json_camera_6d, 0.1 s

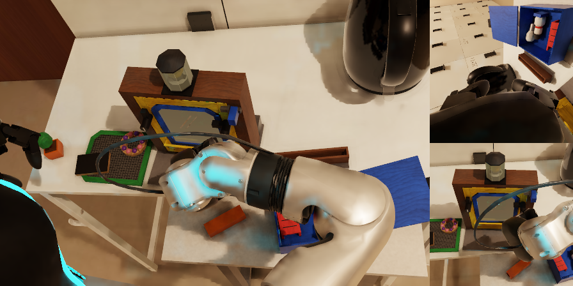R 56 33 612, 92 -20 33, -22 43 88, 35, tips -30 62 127, -28 105 123, -56 44 54. L -294 46 671, 45 61 65, 60 -75 28, 27, tips 7 68 131, 3 101 133, 43 41 59. Camera 708, -20 -47 -86
{"right": {"position": [0.056, 0.033, 0.612], "rotation": [0.316, 0.881, -0.352, -0.223, 0.429, 0.875], "gripper": 0.035, "thumb": [-0.030, 0.062, 0.127], "index": [-0.028, 0.105, 0.123], "middle": [-0.056, 0.044, 0.054]}, "left": {"position": [-0.294, 0.046, 0.671], "rotation": [-0.661, -0.260, 0.704, 0.598, -0.749, 0.285], "gripper": 0.027, "thumb": [0.007, 0.068, 0.131], "index": [0.003, 0.101, 0.133], "middle": [0.043, 0.041, 0.059]}}

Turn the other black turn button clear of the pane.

{"right": {"position": [0.038, 0.025, 0.627], "rotation": [0.449, 0.802, -0.395, -0.057, 0.466, 0.883], "gripper": 0.032, "thumb": [-0.030, 0.061, 0.127], "index": [-0.029, 0.106, 0.123], "middle": [-0.056, 0.044, 0.054]}, "left": {"position": [-0.298, 0.046, 0.672], "rotation": [-0.677, -0.241, 0.695, 0.579, -0.757, 0.302], "gripper": 0.034, "thumb": [0.007, 0.068, 0.131], "index": [0.003, 0.101, 0.133], "middle": [0.043, 0.041, 0.059]}}
